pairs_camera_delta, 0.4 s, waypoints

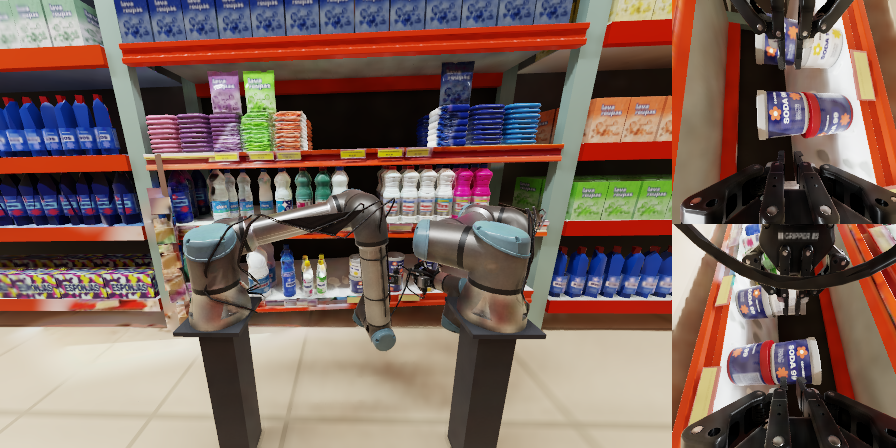R 353 224 1134, -39 -4 92, 1 -100 -4, 16. L 218 218 1154, 24 -4 97, -3 100 5, 15. Camera 277, -2 -97 -25

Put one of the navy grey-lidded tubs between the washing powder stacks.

R: position x=+9 y=-5 z=+14 rotation rx=+0.0 ry=+2.2 rz=-0.9 grip=-1 | L: position x=+8 y=-1 z=+3 rotation rx=-0.5 ry=+2.5 rz=-1.7 grip=+1
